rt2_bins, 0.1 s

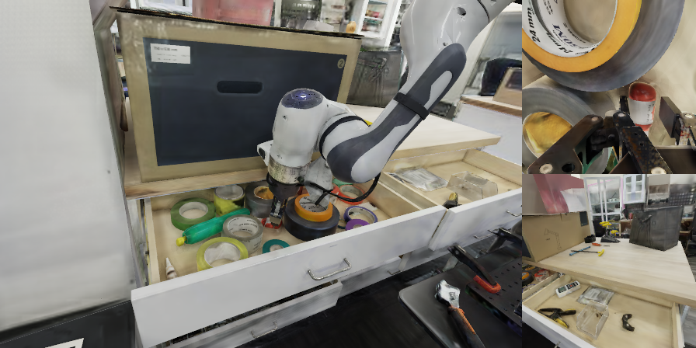R 484 407 -103, 23 -11 -97, -75 61 -25, 36. Camera 33 704 313, 78 -41 -48, -42 -90 9

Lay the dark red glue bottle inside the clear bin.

0 129 129 126 128 128 128 151
